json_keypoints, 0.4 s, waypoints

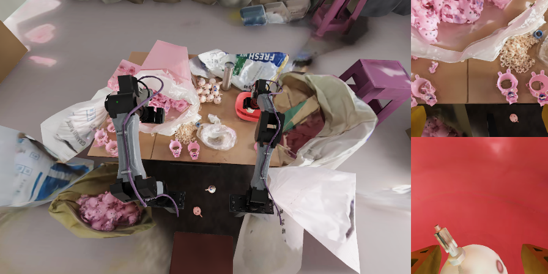R 583 -248 440, 46 0 -89, 1 -100 0, 62. L 271 264 717, 47 2 -88, 1 -100 -1, 93. Camera -156 12 1336, 49 1 -87, 6 -100 2
{"right": {"points": [528.1, -248.9, 547.0, 582.5, -207.7, 440.3, 583.0, -289.3, 440.2]}, "left": {"points": [214.4, 262.6, 823.4, 271.1, 208.0, 716.6, 270.0, 321.0, 718.0]}}

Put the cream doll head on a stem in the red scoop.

{"right": {"points": [483.6, -232.5, 636.8, 533.6, -191.2, 527.7, 535.3, -274.1, 528.6]}, "left": {"points": [214.3, 262.6, 823.4, 270.9, 207.9, 716.7, 269.9, 320.9, 718.1]}}
